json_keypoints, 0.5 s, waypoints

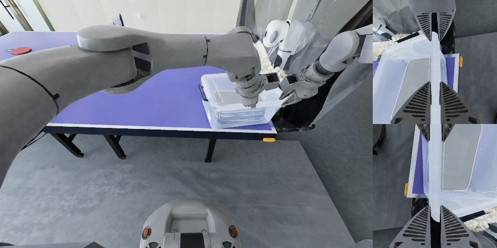R 601 -442 187, 41 -7 -91, 91 13 39, 22. L 578 -285 189, 42 -46 -78, -90 -12 -41, 21. Base. Head 0 49. Camera 49 25 650, 66 -1 -75, -1 -100 0
{"right": {"points": [552.1, -433.2, 296.7, 581.8, -444.7, 179.2, 619.7, -439.3, 195.6]}, "left": {"points": [527.2, -230.5, 283.3, 559.6, -287.9, 181.0, 596.2, -282.9, 197.8]}, "base": [0.0, 0.0, 0.000], "head": [-0.002, 0.848]}

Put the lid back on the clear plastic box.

{"right": {"points": [553.7, -433.4, 296.8, 593.4, -443.5, 183.6, 611.6, -440.9, 191.5]}, "left": {"points": [528.9, -230.5, 282.7, 570.7, -286.8, 184.8, 588.8, -284.3, 193.1]}, "base": [0.0, 0.0, -0.001], "head": [-0.002, 0.846]}
